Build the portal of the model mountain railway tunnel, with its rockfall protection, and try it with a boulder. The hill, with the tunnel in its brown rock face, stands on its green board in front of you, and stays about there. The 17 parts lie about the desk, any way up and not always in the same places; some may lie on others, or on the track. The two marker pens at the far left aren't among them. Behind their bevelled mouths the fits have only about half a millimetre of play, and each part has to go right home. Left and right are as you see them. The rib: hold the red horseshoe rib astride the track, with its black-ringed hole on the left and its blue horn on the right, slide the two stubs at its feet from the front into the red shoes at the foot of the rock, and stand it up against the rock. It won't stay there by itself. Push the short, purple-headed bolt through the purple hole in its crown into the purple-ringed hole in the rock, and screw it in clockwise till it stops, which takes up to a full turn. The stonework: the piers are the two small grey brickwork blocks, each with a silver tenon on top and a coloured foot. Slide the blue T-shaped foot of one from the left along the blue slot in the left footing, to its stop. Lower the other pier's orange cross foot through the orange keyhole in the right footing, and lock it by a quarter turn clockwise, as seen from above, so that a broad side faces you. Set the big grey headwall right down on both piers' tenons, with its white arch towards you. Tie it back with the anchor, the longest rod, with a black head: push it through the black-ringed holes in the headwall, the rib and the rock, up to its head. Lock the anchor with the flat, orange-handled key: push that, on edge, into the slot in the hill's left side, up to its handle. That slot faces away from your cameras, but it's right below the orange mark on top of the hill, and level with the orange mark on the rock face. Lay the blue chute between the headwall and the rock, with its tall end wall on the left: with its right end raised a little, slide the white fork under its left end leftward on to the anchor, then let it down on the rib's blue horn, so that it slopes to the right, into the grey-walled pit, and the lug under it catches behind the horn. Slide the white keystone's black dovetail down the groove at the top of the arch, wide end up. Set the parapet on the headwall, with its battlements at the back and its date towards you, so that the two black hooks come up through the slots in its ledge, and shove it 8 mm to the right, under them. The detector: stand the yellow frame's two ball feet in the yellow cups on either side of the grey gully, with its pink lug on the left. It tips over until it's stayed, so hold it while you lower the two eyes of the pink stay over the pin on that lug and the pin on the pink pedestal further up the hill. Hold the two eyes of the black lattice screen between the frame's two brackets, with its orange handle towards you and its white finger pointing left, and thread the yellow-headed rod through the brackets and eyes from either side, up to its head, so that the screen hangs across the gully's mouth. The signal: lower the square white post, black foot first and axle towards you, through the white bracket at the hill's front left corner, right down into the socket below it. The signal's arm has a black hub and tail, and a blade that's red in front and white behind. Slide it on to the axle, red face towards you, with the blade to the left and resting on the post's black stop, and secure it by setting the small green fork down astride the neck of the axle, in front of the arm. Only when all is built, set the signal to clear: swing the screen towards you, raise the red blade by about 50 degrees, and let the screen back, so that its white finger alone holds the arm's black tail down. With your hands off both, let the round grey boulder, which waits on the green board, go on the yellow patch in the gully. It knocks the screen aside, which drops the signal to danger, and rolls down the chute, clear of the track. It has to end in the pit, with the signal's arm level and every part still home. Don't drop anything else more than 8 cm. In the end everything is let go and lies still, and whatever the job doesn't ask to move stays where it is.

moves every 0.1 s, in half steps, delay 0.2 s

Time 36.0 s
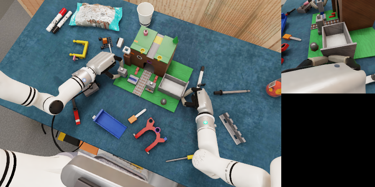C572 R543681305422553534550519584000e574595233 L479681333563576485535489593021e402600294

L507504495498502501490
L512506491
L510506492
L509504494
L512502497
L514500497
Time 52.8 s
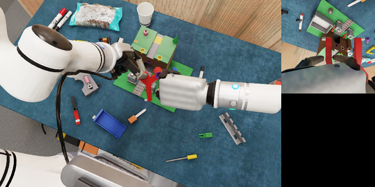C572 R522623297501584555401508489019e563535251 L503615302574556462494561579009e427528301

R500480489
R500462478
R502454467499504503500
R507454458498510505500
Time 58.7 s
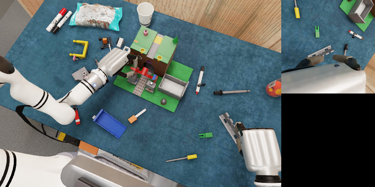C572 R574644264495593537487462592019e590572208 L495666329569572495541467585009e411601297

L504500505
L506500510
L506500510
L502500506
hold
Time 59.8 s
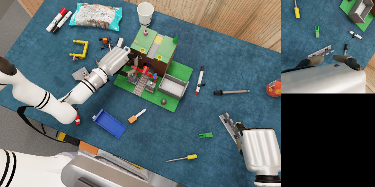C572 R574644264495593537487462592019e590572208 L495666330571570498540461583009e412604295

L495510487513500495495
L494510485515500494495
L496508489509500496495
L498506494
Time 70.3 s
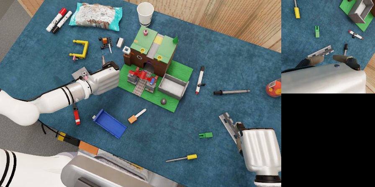C572 R574644264495593538487462592020e590572208 L469659321481561577597524506018e390585296

L580538421502548527490
L585554427501548525490
L572552460501540523490
L564540487502534521490
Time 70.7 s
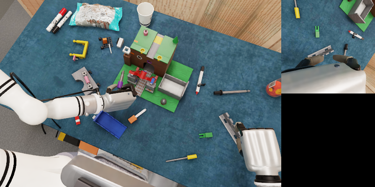C572 R574644264495593538487462592020e590572208 L485665306497556583587543474018e406581305

L534520504503518512490
L513506499501506502490
hold
hold
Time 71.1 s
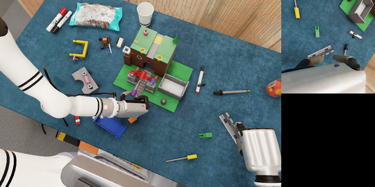C572 R574644264495593538487462592020e590572208 L493670305505555583578550462018e420579310

hold
hold
L500498504495502493490
L501498508491504488490
L504496520494504491490
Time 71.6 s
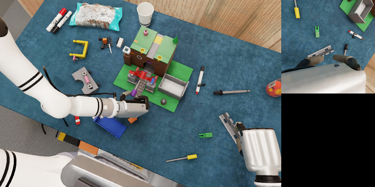C572 R574644264495593538487462592020e590572208 L493671304506557582579548461018e418579309

L509496522498502494490
L512490523
L510484526
L511482528
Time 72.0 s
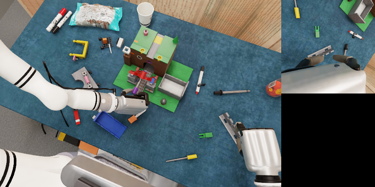C572 R574644264495593538487462592020e590572208 L494670308510560580580543458018e412579308

L512484530
L507490519
L509490516
L509492516
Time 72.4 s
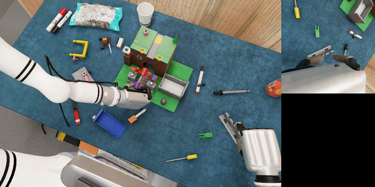C572 R574644264495593538487462592020e590572208 L496667312510559580580543458018e412576309

L508490520
L505494513
L506494510
L508496514
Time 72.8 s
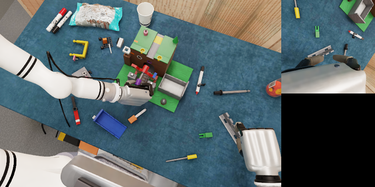C572 R574644264495593538487462592020e590572208 L497667315510559580580543458018e412575309

L507494517
L507494517
L504496511
L503496507
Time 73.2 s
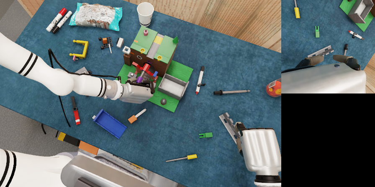C572 R574644264495593538487462592020e590572208 L499666317510560580580543458018e412575309

L501498504
L501496504
L501496504
hold
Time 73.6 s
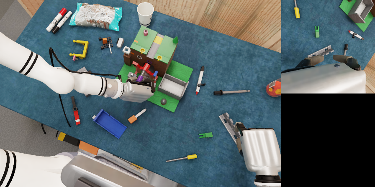C572 R574644264495593538487462592020e590572208 L499666318510559580580543458017e412575309

hold
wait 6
L502500506
L507500512
L509500518
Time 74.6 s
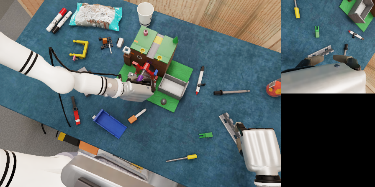C572 R574644264495593538487462592020e590572208 L499666318510559580580543458017e413575309

L509502518
L510502513
L508502514
L507500512
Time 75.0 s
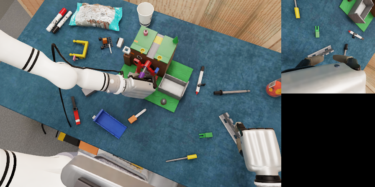C572 R574644264495593538487462592020e590572208 L501666321510559580580543458017e413575309

L506500515
L506500515
L506500515
L504500509
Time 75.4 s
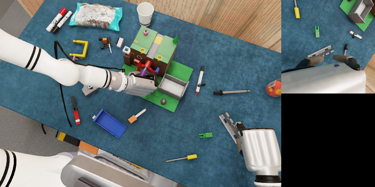C572 R574644264495593538487462592020e590572208 L502666324510559580580543458017e413576309

L501500504
hold
hold
hold
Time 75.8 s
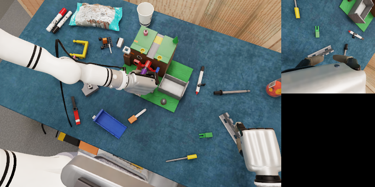C572 R574644264495593538487462592020e590572208 L503666324510559580580543458017e412576309

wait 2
R523498519504516490476
R545496538510530481476
R553490548513544484500
R561486549514552486500
R556482542515554494500
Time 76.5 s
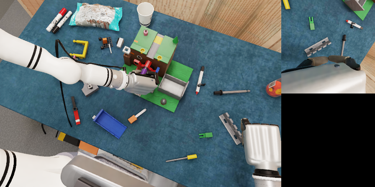C572 R582643270513590542499458591000e589576208 L503666325510559580580543458017e413577309

R551480536516556498500
R542484529516556507500
R535486523516556513500e474556504
R527494515514554518500e470558499
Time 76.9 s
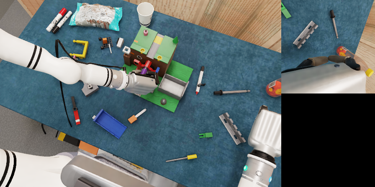C572 R593640277533585541532449580000e585586210 L503666325510559580580543458017e413577309

R519500510513552527500
R509508507513550532500
R501512508512548534500
R490522506510544537500e452554515
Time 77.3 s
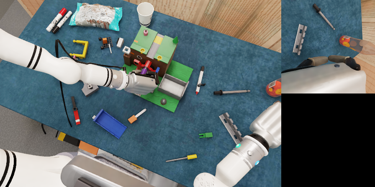C572 R597639280534587536567451556000e579597212 L503666325510559580580543458017e413577309

R481526506510542541500e449554512
R472532505510540546500
R465534510510536546500
R455538511509532548500
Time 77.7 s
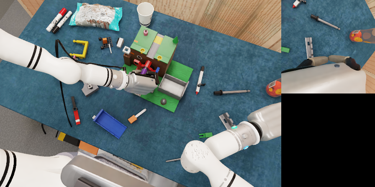C572 R594644281518592534591472530000e569607217 L503666325510559580580543458017e413577309

R447538513507530551500
R439536516507528551500
R434536518506526552500
R425536522506524553500
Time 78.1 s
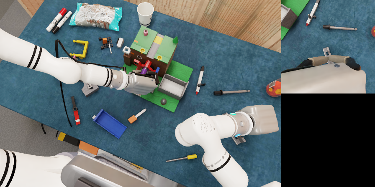C572 R583652284493592538600505508000e561611225 L503666325510559580580543458017e413577309

R420532526507522555500
R414528528505520556500e491488536
R409524532505520556500e498482533
R406518533504516554500
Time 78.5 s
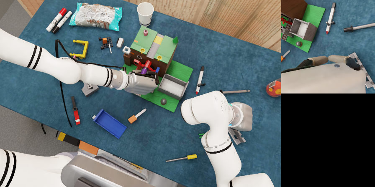C572 R567659289465582546590543493000e554612231 L503666325510559580580543458017e413577309

R403514537505516556500
R400510540506514558500e495490519
R399504543506514558500e505486517
R396498548505512556500
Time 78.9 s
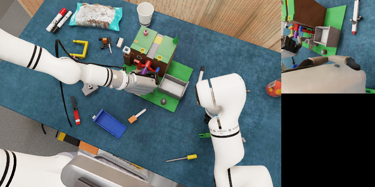C572 R547662296442561554565575485000e552610236 L503666325510559580580543458017e413577309

R394494553505512556500
R402502567505510545500
R411512579503508533500e490468545
R432514577502504516500e492454555
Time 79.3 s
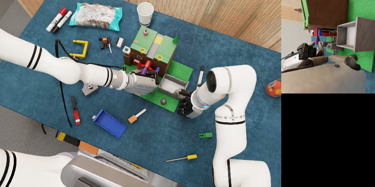C572 R527662307429535561532593484000e550607242 L503666325510559580580543458017e413577309

R454512568
R478506537
R494500511
hold
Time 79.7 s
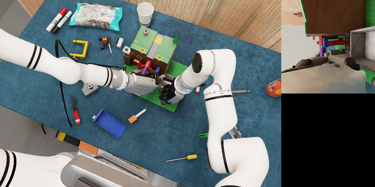C572 R515665320427529562525596485000e547601250 L503666325510559580580543458017e413577309

hold
hold
R497498510
R493500514
R488498518
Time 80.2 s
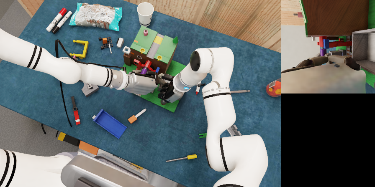C572 R516665320428529562525596484000e546600251 L503666325510559580580543458017e413577309

R493498509
R493498509
R492498512e505480513
R491498514e504478516
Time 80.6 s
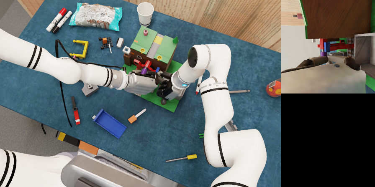C572 R514665322428529562525596484000e545598254 L503666325510559580580543458017e413577309

R494500511
R495500504
R496498501
hold
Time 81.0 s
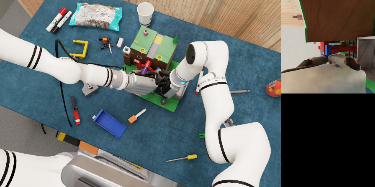C572 R513665325428529563524596484000e545595255 L503666325510559580580543458017e413577309

hold
L500500500500500500518
L500500500500500500518
L500500500500500500513
L500502496498502501505
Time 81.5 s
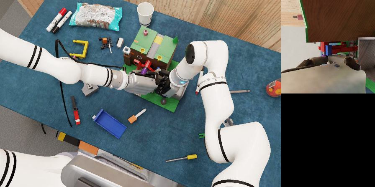C572 R513665325428529563525596484000e545595255 L503665325510559580581543459022e412577309

L500502494
hold
hold
hold
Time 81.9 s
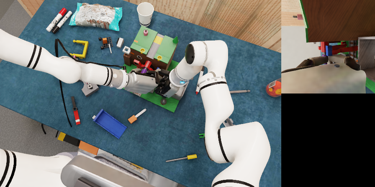C572 R513665325427529562525596484000e545595255 L503666325510559580580543458023e412577309

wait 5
Le516484507
Le538464515
L503494507508504499500e553454515
L505492507508506499500e561454512
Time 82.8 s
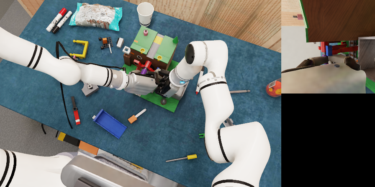C572 R513665325427529562525596484000e545595255 L502667324508562578581542459023e416574310

L503494503506506500500e568454507
L508490503508508499500
L505490502506506498500
L501494502
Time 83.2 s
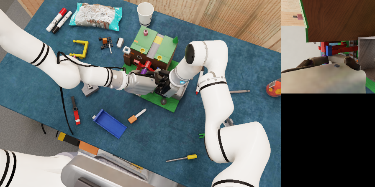C572 R513665325427529562525596484000e545595255 L502667325509560580581543459023e423569311

hold
hold
hold
hold
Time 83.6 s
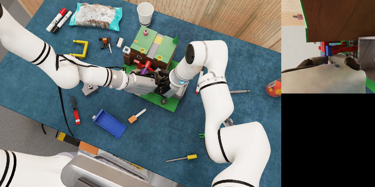C572 R513665325427529562525596484000e545595255 L503666325510559580580543458023e425567312

hold
hold
hold
L501500502511514496500
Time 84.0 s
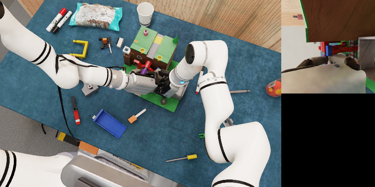C572 R513665325427529562525596484000e545595255 L503666325511559580580543458024e426567312

L501498504522530491500
L498504501528540489500
L501502497533546485500
L501502497531548481500
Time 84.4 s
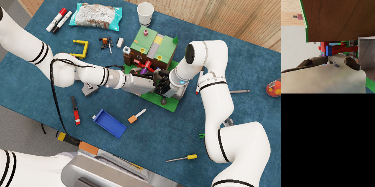C572 R513665325427529562525596484000e545595255 L503665326528547584575544451024e424570311

L502502495529548480500
L501502493525544481500
L501504493519540482500
L501504493509524490500
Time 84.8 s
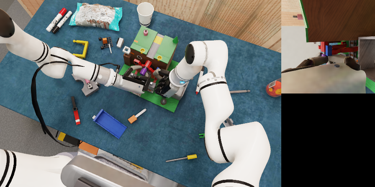C572 R513665325427529562525596484000e545595255 L503665327559523577563547438024e424578310

L501504491501506497500
L500502494
hold
hold
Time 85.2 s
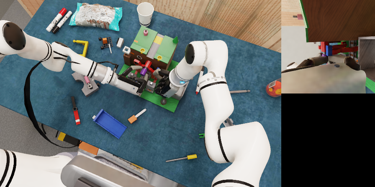C572 R513665325427529562525596484000e545595255 L503665326568517572558547434024e425583308

hold
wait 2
L500500500500500500472
L500500500500500500472
L500500500500500500486
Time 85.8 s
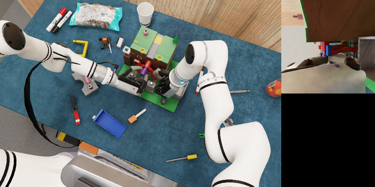C572 R513665325427529562525596484000e545595255 L503665326567517572559547434019e425583309

L500500500500500500486
L500500500500500500486
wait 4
L501500502507500512490
L501500502515500526490
L501498504515500533490
L502498506515500533490
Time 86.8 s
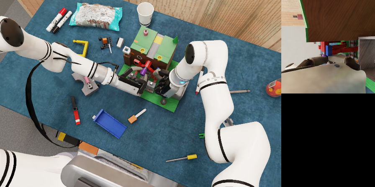C572 R513665325427529562525596484000e545595255 L503665326566519573554555437018e427577310

L502500506518502534490
L501500504518500534490
L501498504518500534490
L501498504517500532490
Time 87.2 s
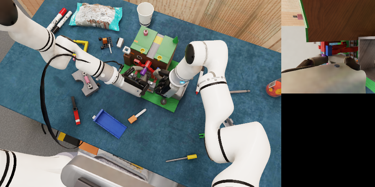C572 R513665325427529562525596484000e545595255 L503665326561526575539573444018e434563311

L501500504517500532490
L501500504515500533490
L501498502516500535490
L501500502518502534490
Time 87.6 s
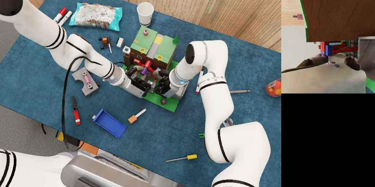C572 R513665325427529562525596484000e545595255 L504665327554531579521585452018e446553307

L501500502512502519490
L501500502507502506490
hold
hold
